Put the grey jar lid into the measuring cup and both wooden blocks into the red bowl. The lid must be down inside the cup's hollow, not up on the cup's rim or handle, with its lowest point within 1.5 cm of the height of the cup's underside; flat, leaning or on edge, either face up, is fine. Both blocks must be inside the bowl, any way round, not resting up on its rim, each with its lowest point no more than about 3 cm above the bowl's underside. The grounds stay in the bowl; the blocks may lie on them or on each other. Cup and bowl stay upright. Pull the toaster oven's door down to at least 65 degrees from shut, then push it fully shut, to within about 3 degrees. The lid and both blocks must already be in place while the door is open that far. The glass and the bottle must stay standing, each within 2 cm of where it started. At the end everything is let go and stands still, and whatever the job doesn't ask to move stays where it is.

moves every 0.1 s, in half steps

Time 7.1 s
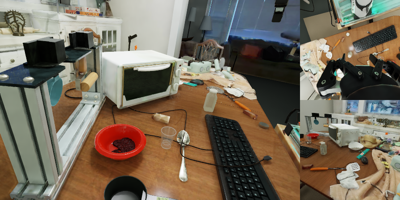C526 R604497393515599505442513420088e694428322

R510524503497504501500
R522548506497508501500
R532572509495514501489
R539586513496518502489
R542592516495518504492
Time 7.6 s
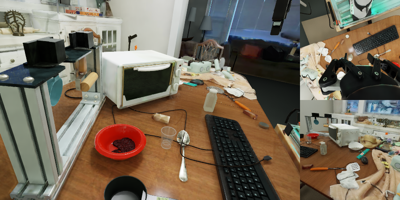C526 R609507394516599500438510422076e694428322

R534572513498516503500
R534572513500516504493
R534574513500516504493
R539582516500518504495
R536568514500516504500
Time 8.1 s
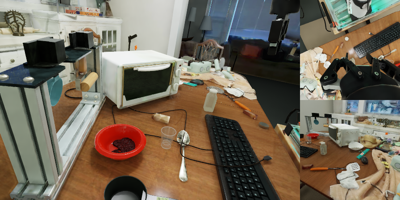C526 R615521396515599496431507428069e694428321

R536570514500516504494
R536574517498516503494
R540584519499518502500
R534572518499516502500
R535574516499516502500
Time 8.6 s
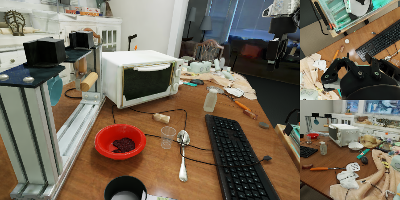C526 R621535397513599492425504434063e692427322

R536576517497516501500
R541584517498516499500
R536570517498514499500
R536574517498514499500
R537578520498516499500
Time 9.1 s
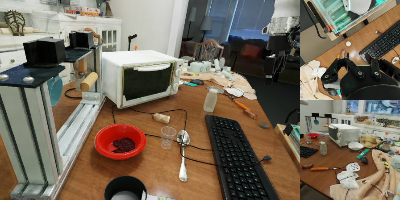C526 R627548399512599488420502440063e686424327

R542586520498518499500
R536572517498514499500
R536576514497514498500
R534580513497514498500
R537590512496516500500
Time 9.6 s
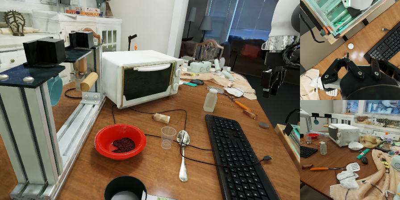C526 R632562400511598484415501447063e678422335

R532576509498512499500
R527580505498508499500
R522576502
R520574498499504502500
R517568499
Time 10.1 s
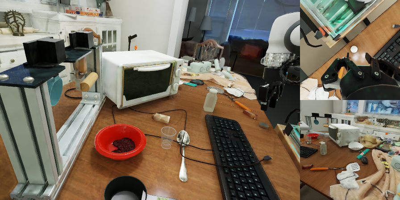C526 R636576400511598483413501451063e667421347

R513558498
R508546498
R505538499
R503530499
R503526499
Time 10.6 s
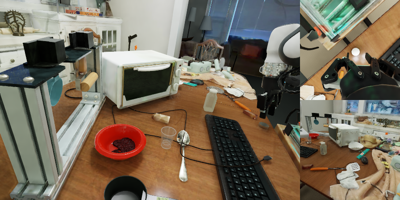C526 R638584399511598482412501452063e659422355

R503522499
R503522499
R503522499501502503500
R503516499
R502510501
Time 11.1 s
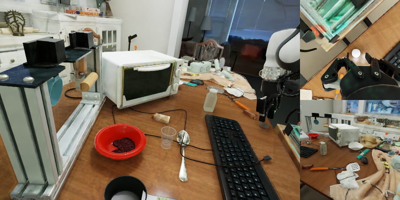C526 R639587399511598482412501453063e655423359

R501506503
R498502503
R498500503
R498500503
hold
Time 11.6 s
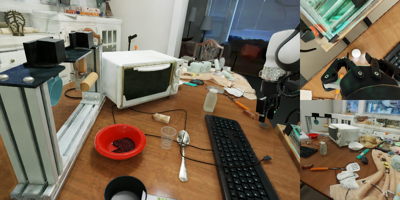C526 R638588399510598482412501453063e655424359

hold
hold
hold
hold
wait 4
R498516499
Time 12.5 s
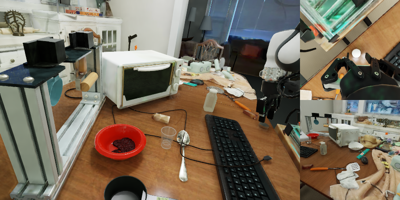C526 R638588399510598482412500453063e654424360

R499534497
R501540494
R503538495
R502528497
R497516501
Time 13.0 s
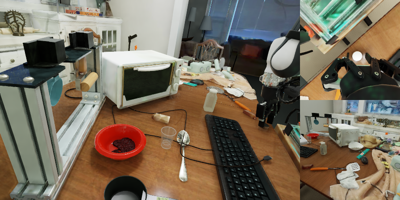C526 R640593397510598482412500453063e648426364

R494508506498498499460
R491502507498498499460
R491500507500498500460
R491500507498498499460
R494502503498500499460
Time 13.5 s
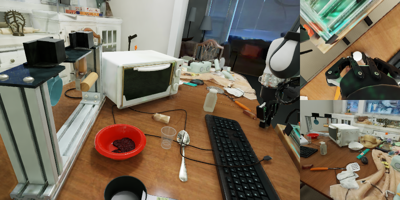C526 R639594398510598483412500452037e647426364

R496502502498500499463
R500502500498500499463
R503502499498502499463
hold
hold
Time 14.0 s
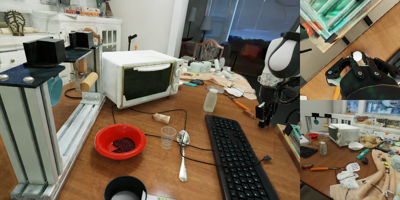C526 R638594398510598482412500452037e647427365

hold
hold
R500478504
R498454508
R483410509
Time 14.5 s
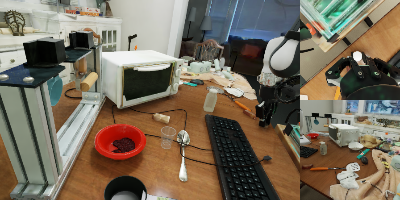C526 R640592400513597481413502451037e649426363

R462370505
R422360479502502508490
R393366453503502511490
R387404431503502511490
R395440422502500508490
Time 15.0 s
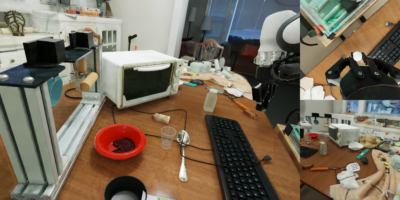C526 R626573398513598482412502452037e665421348

R407470417500500507490
R434486431
R437492433
R433492433
R423492426
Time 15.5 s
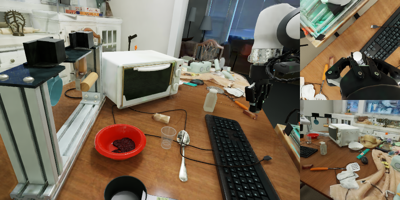C526 R614571388512598482413502451037e666421345

R435494441
R431494443
R426496445
R416496438
R430498449
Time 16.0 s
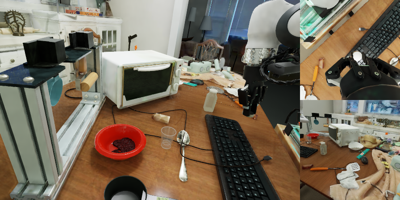C526 R602570378511598482413501451037e662421344

R428500448
R427502447
R416500441
R431502452
R427502450
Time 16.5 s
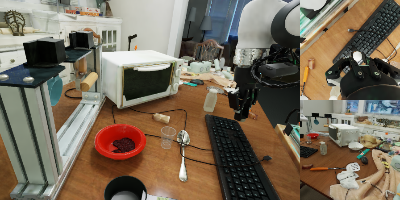C526 R590570369512598482413501451037e656421345

R425502446
R416500441
R430500449
R428502448
R427502447
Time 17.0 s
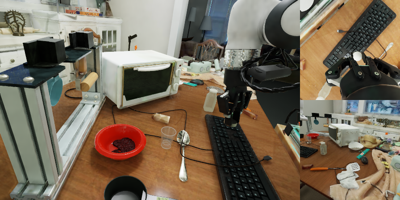C526 R578570361512598482413501451037e649422344

R416500441
R432500450
R428500448
R428500446
R418498438
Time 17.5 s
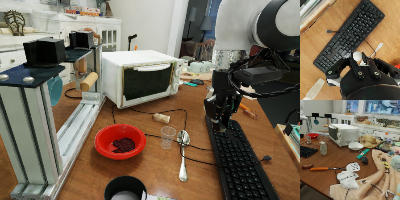C526 R565571352511598482413501451037e641424344

R434498447
R433498444
R431498443
R423496438
R437496446
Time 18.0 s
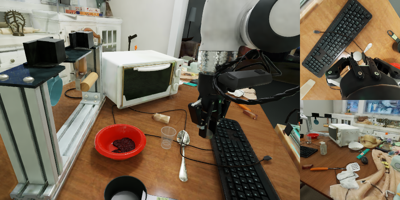C526 R553571344510598483413500451037e633427343

R435496445
R431496443
R426496437
R440496448
R438496447
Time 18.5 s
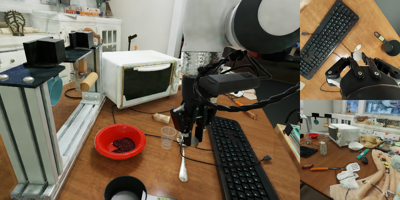C526 R540571334509598481412499452037e625431342

R434496447
R425494442
R441496451
R437496449
R434496447
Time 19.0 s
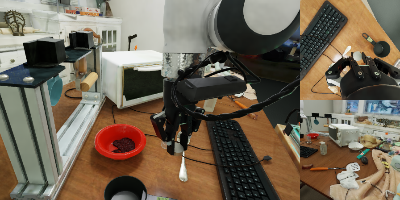C526 R529571326509598481412499452037e618435341

R425496442
R439496450
R436496448
R432496446
R423494441
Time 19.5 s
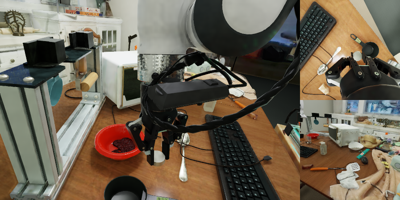C526 R517571318509598480412499452037e610441339

R437496449
R441508451
R446518454
R448522458
R454522459
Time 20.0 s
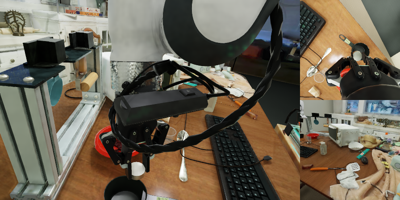C526 R507574310509598480412499452037e603449337

R463516464
R474514473
R486512480
R493512484
R496510486
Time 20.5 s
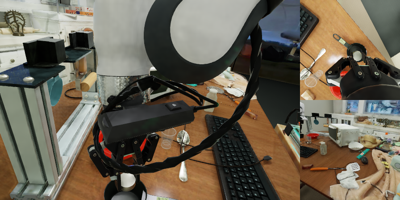C526 R503579308510597480412499453037e599454336

R496510486
R496510486
R496510486
R496504486
R495498488
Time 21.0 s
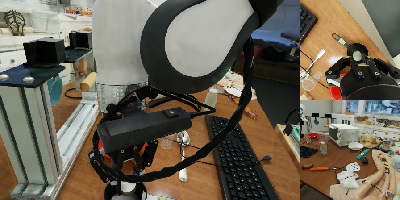C526 R503582308511597480412500453037e598456335

R494494487
R494492487
R494492487
R495492488
R497494489
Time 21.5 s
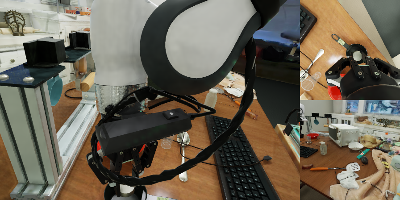C526 R503582307511597480412500452037e598456335

R499494495
R499496502
R501496505
R501496505
R502496504
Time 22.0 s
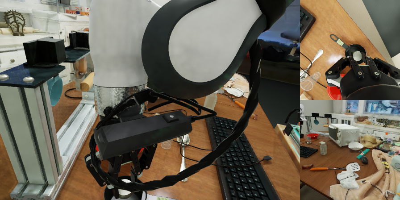C526 R502582306510598482412500452037e598456334

R503496502
R504496500
R504496500
R505496499
R505498499
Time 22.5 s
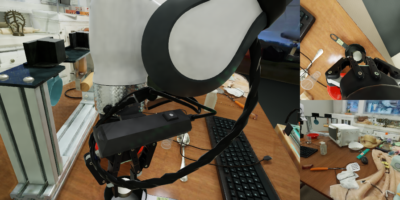C526 R502581306509598482412499452037e598456334

R505500499
R506500501
R506500501
R504500500
hold
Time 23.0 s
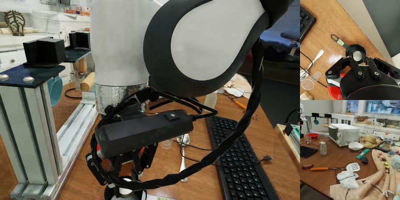C526 R503581306510598482412500452037e598456334

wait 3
R499518502
R499536502
R496542502
R493546500
R489538498
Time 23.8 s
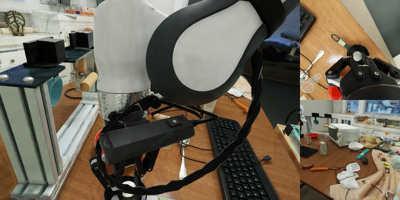C526 R504584307510598482412501452037e598456334

R488528497
R486520496499500502514
R486514496499500502507
R486512496499500502507
R488508497
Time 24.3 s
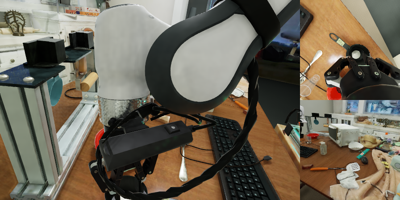C526 R504587307510598482412500453044e597458334

R490506497
R492502498
R497500498
hold
hold
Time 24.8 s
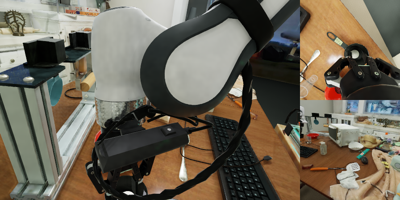C526 R502587307509598482412500453044e596459334

hold
R503474499
R503450499
R513408505
R527372514
R555388533
R581418552502500497500
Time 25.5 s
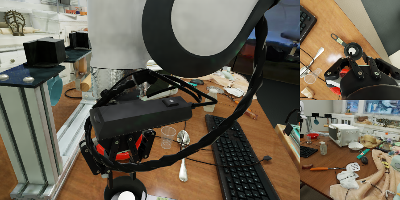C526 R501574308507598482412498452044e600453334

R604458568
R597482560
R595492559504500498500
R593492559
R600490564
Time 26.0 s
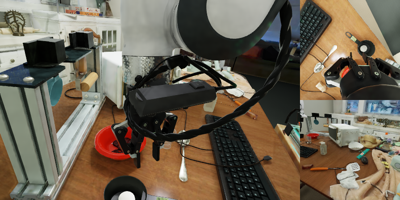C526 R512572317510598484412501452044e607444337

R585486553
R586482555502502504500
R590482556
R599484561
R584484550
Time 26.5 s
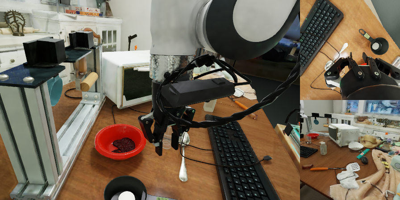C526 R525572328510599486412502453044e615437340

R585484553500500504500
R587484554501500505500
R594484560
R581484548
R584484550502502504500
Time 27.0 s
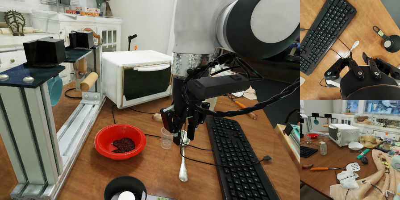C526 R537572338509599487412502453044e623432342

R586484551
R594486558
R580486550
R582484551501500505500
R583484552501500505500
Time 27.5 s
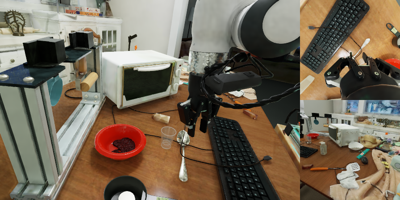C526 R548572347508599489412502453044e630428343

R591486558503500506500
R579486547
R580484550
R583484552
R590486560504498505500
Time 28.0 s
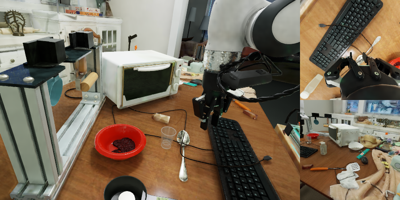C526 R560572356507599489411502454044e638425344

R577486550504500505500
R580486550504498505500
R583486552504498505500
R590488560504498505500
R575488549504498505500
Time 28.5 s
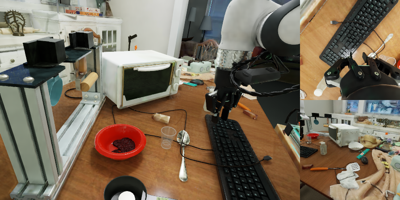C526 R572572367507599491411502454044e645423346

R578486549504498505500
R580486550504498505500
R587488556506498506500
R575488547503498506500
R577488546503498506500
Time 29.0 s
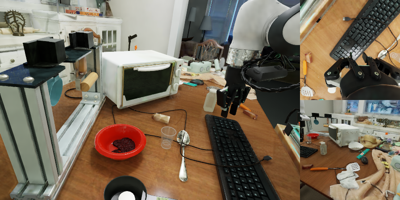C526 R584572376506600492411502454044e652422346

R579488547503498506500
R587488554506498506500
R572488543504498505500
R572488543504498505500
R576490545504498505500
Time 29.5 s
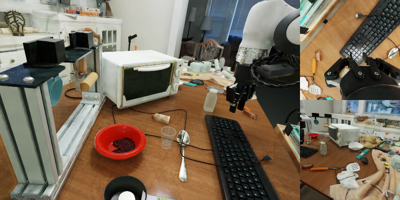C526 R595571386505600493411502454044e659421347

R583490552506498506500
R570492539503500506500
R572490540503500506500
R572490543505498508500
R580492550506498506500
